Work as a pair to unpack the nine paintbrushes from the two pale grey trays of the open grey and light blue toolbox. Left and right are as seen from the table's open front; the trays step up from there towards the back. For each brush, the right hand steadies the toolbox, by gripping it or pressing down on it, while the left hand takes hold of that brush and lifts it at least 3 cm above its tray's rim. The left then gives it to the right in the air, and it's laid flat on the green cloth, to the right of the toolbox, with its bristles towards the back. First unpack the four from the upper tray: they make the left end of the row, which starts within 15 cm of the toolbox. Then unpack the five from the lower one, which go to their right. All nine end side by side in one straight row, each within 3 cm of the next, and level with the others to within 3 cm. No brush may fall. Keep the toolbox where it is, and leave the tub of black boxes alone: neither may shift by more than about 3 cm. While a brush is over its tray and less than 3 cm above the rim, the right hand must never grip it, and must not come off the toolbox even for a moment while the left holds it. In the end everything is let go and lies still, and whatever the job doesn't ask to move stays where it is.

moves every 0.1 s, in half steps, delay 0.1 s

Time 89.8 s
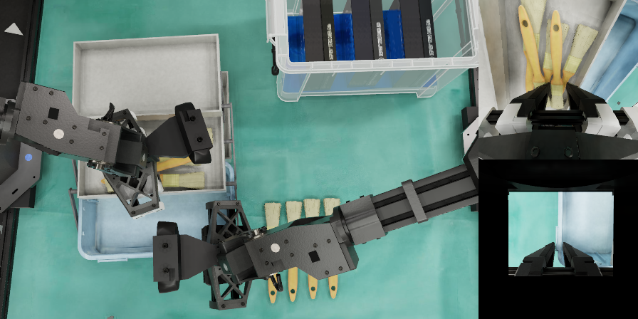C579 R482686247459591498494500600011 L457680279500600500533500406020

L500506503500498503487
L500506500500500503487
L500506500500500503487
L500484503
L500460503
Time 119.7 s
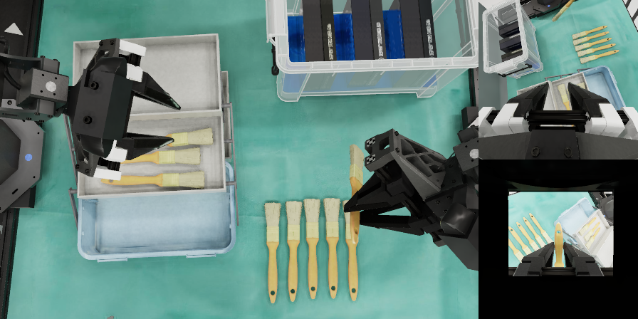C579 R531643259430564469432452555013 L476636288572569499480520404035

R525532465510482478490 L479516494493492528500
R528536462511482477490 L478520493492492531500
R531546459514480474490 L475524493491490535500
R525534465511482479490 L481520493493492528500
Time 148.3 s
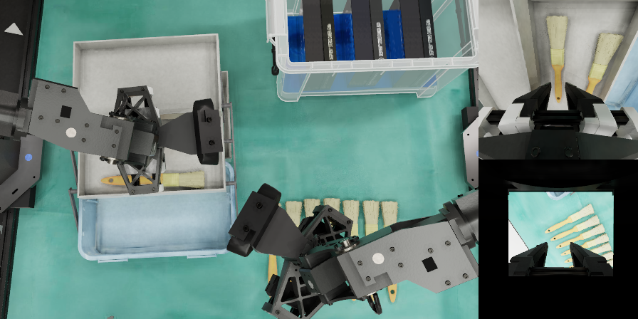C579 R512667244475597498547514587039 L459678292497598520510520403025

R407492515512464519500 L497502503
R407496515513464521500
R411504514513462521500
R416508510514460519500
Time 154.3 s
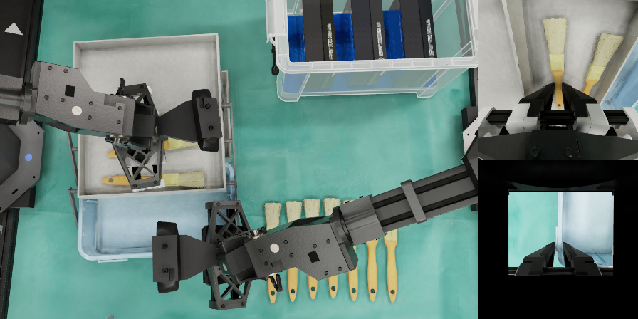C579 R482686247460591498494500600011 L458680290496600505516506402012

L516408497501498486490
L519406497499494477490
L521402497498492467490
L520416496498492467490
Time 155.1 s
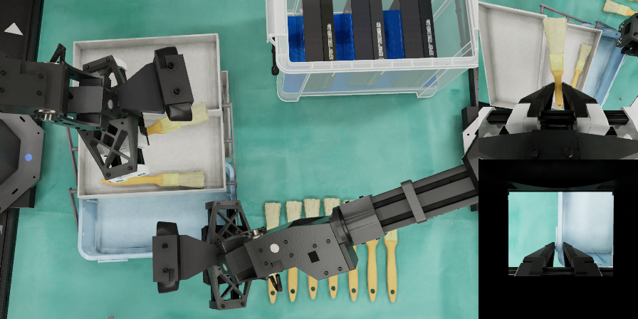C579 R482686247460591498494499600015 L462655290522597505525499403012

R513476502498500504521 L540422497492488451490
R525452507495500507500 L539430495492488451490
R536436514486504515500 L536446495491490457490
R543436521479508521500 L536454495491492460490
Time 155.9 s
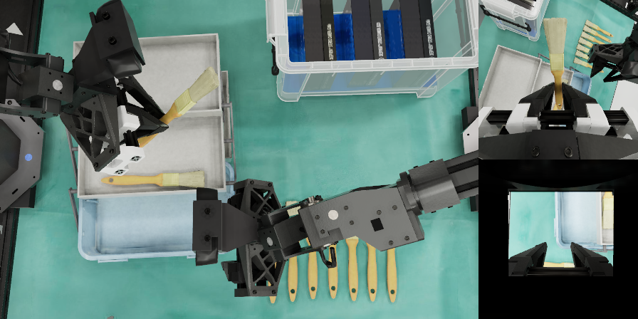C579 R491668252443581487499515599046 L474638290566575502532475409012

R536466535482512519500 L531474496493496468490
R540466539480514520500 L534476496491496465490
R536472535483512517500 L531478496492496470490
R536474541483514517500 L533478498491496468490
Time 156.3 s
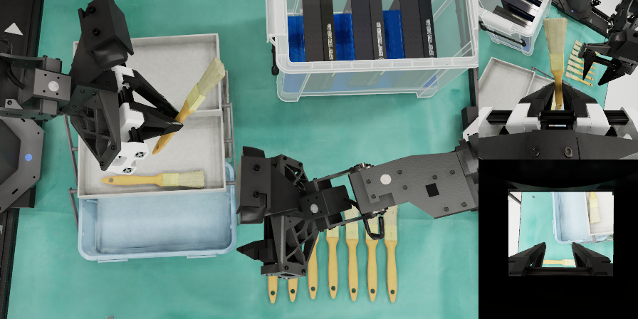C579 R496659257432572483502525597047 L479635289576565501530467411012

R540474542483516520500 L537478497490496464490
R532480536486514518500 L531482496492496470490
R531480542485516519500 L537486497491496468490
R534480547482518522500 L541488496490496464490
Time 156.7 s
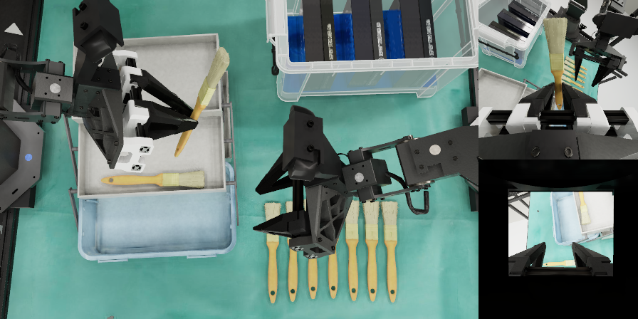C579 R503650263420558482507537593047 L484633289588548501526455414012

R526490538486514515500 L533490495492498473490
R523490541486516518500 L536490495492500470490
R526488544484518522500 L541492496490498464490
R524482551483522529500 L549492495487500458490
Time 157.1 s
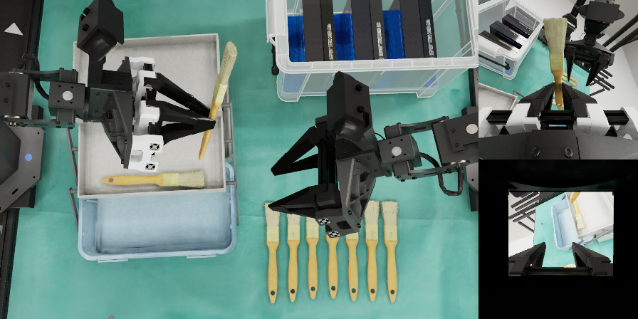C579 R507644270412545485509547588047 L490632289594533500519447417012

R517484552483522529500 L547490496487498458490
R509502535490514516500 L533490495492500470490
R503510527493512514500 L531492496494500476490
R499516523493512514500 L534494496494500478490
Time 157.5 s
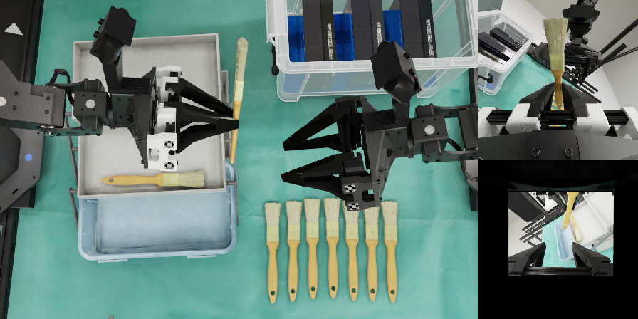C579 R510637277404527491509557582047 L497632289599513500509438422012

R496514522492512515500 L536492495494502478490
R496520520495510510500 L529488496494502481490
R489528515497510505500 L519482494497502487490
R484534512497508503500 L513478497499500490490
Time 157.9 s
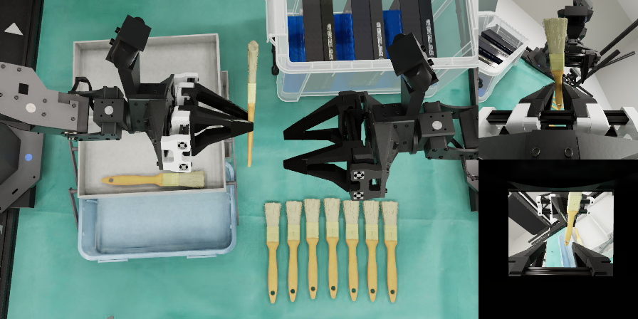C579 R509633280401514497506562578047 L501634289600505500503435424012

R481536509498508501500 L509478498502500493490
R481534509500506503500 L507480496502500493490
R480532507500506503500 L507478496502500493490
R483532505501506502500 L507478496502500493490
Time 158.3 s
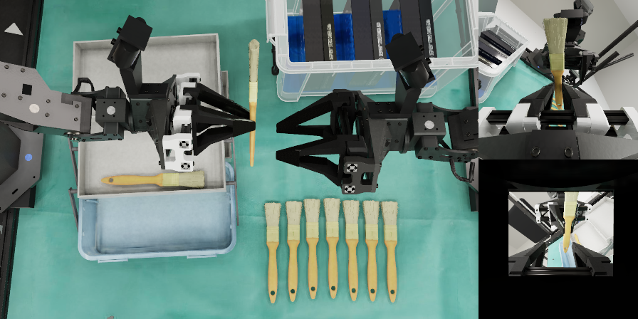C579 R507633282400508501506565576047 L501633289600504500503434424012

R487534501 L506486498
R490532498 L503492495
R493534492503498492500 L502494496
R492532491503498492500 L500496497
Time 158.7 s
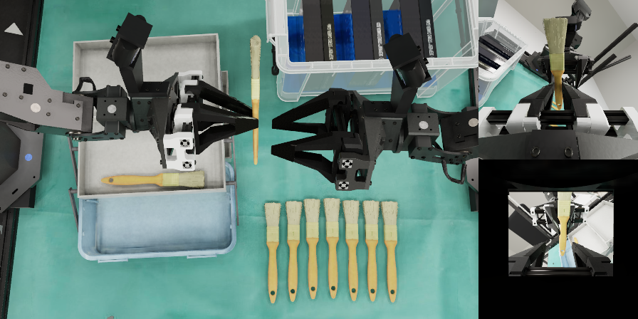C579 R506633284400505504506566575047 L502631289600501500501435424012

R493532492503498492500
R495522491503498495500
R498514494
R497508497
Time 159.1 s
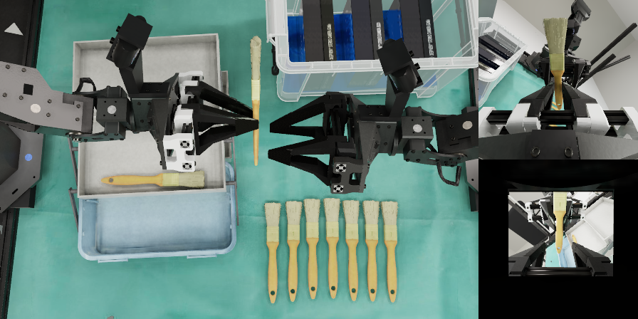C579 R505636283400508503507565576047 L502631289600501500501435424012

hold
hold
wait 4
R486500499496496501500
R472500498493490501500
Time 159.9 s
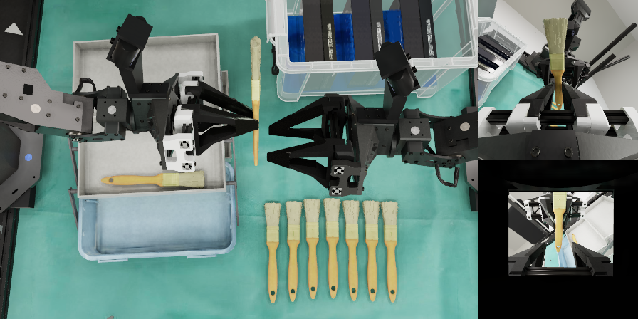C579 R505637282400508502507565576047 L502631289600501500501435424012

R466498504494492502500
R468498509
R481496506498500501460
R491494505498502501460
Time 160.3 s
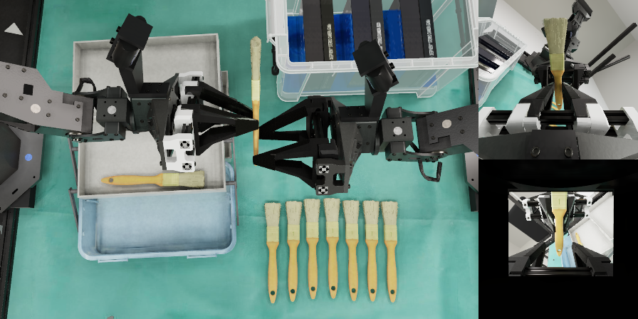C579 R500638281400508497503567575041 L502631289600501500501435424012

R495492507498502501472
R497494505498502501491
R497494505498502501494
R497494505498502501494
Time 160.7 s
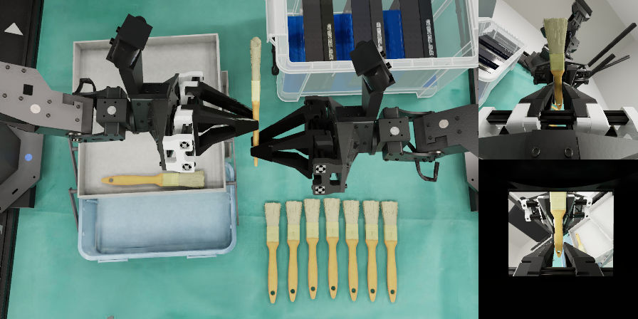C579 R500638281400508498503567574013 L502631288600501500501435424012

R497494505500500503494
R497494505 L500502500501500502517
R498496504 L500500500500500500517
R498494504 L500502500498500501513
R500500503
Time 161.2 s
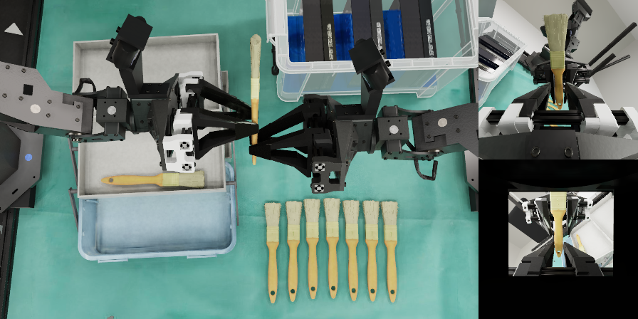C579 R499637282400507498503567574013 L502631288600501500501435424027

hold
hold
hold
R520502498497500497490 L484498500500500500508
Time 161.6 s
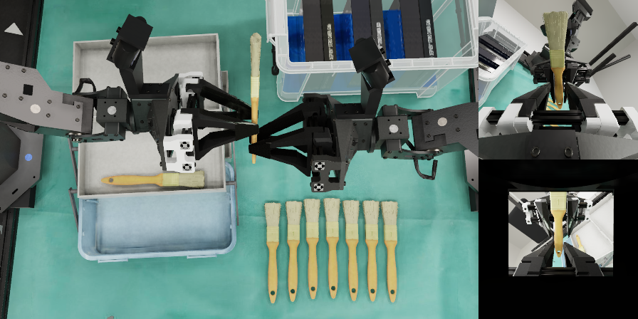C579 R499637282400507498503567574013 L502631288600502500501435424027

R538500498495500494490 L472498501501500502508
R553504491483498483490 L455504500506502513505
R556508485473496476490 L449508500511502525500
R555516478469496468490 L450510501515500535500
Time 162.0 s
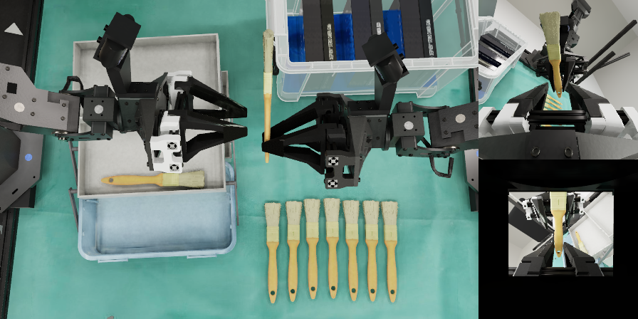C579 R504637283401512498507572569013 L498630288600505499503436423035

R554520474471494467490 L456516504516500539500
R556524467470494465490 L459516502514502541500
R556524464471494464490 L463508501516504539500
R558528460473494463490 L465506499517506538500
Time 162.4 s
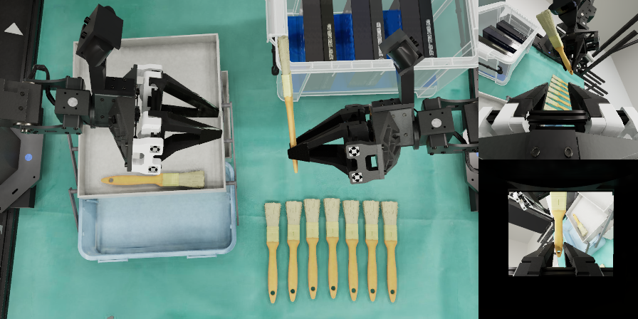C579 R513638280404528493520582553013 L490633288596529500516445418035

R559530458475496463490 L466504498516508536500
R562532456477496462490 L466506498515508538500
R564534452475496463490 L466506498512508538500
R564536452476496460490 L465508496513508539500
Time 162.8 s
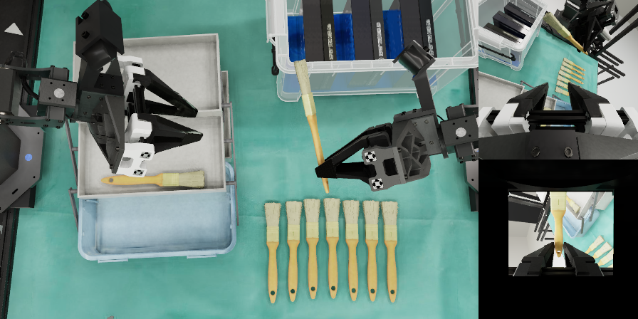C579 R522642274412546486538584539013 L483635288586550499524458412035

R566540447477496459490 L465508499515510538500
R567542446479498458490 L466510498515512538500
R567542443481498458490 L466510495513512536500
R566542445487498458490 L466514495512512538500
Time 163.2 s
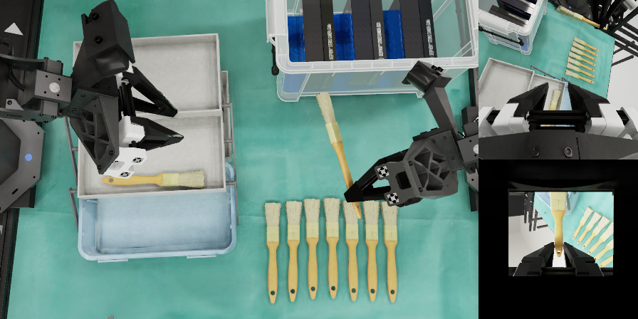C579 R533648266425563478558577526013 L477637288572569500527471408035

R566542445490498458490 L468516494510514539500
R545528460495496473490 L480512496507510526500
R544530462496498471490 L482512495506510524500
R548540458496502466490 L479514494507512529500
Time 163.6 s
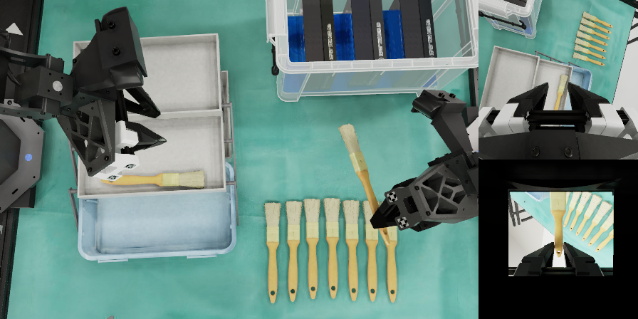C579 R543655258441576474574564519013 L471639288557582500525482405035

R544534462498500470490 L483512493506510524500
R545540460500498470490 L481512493504510526500
R549546459502502466490 L476514494507512529500
R544540462503500470490 L481514493506512524500
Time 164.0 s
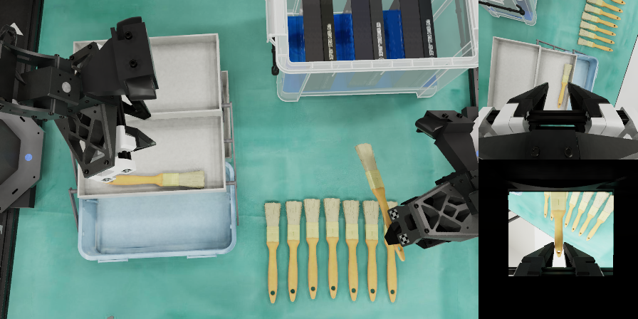C579 R550660252453584473584552516013 L467641288544590500522489403035

R544544462506500471490 L481514493504512526500
R546550462508506466490 L478516496504512529500
R542544466507504472490 L482514495503510524500
R543548467509504471490 L479516494503512527500
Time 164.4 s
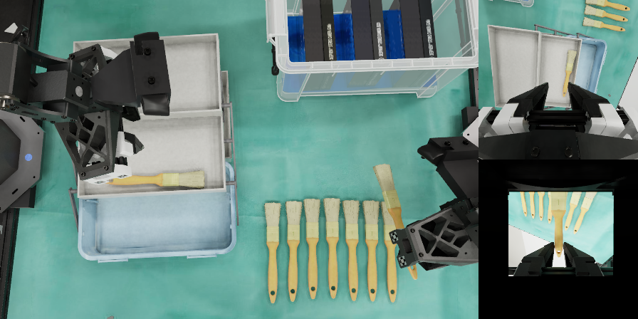C579 R557667246468592476593535513013 L463643287530596500517495402035

R543556467513508467490 L476518494504514531500
R536546474512506474490 L481514493503512524500
R536552474514510474490 L476518491502512520500
R537560475519516470490 L469526492502512520500
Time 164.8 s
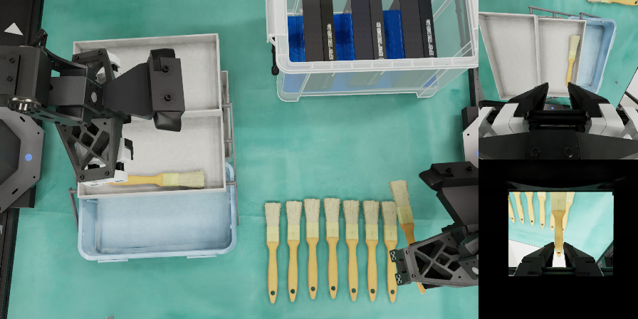C579 R563676241483597484598518508013 L459646287514599500510499401035

R538574474523518469490 L475522493500508516500
R535572480524516473490 L485518495501504510500
R528556486518512481490 L492512497500502506500
R520546493514504488490 L492510497
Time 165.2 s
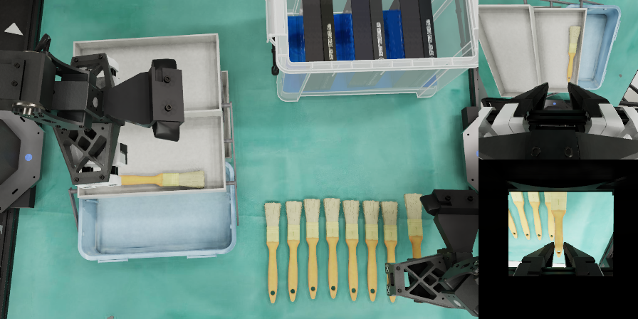C579 R567686237496600495600504498013 L457647286510600500508499400035

R516542497508500493490 L492510497
R514538498505500496490 L492510497
R516532500505500496490 L495508497
R518530503506498495490 L497506497
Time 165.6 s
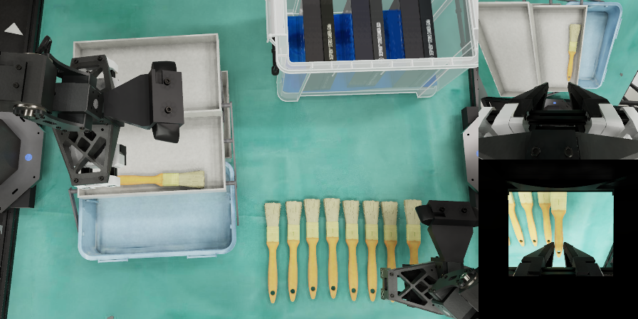C579 R567693235498600498600502496013 L456648286508600500507499400035

R519522507506498495490
R518520508505498496490
R518522511505498496490
R518524511505498496490
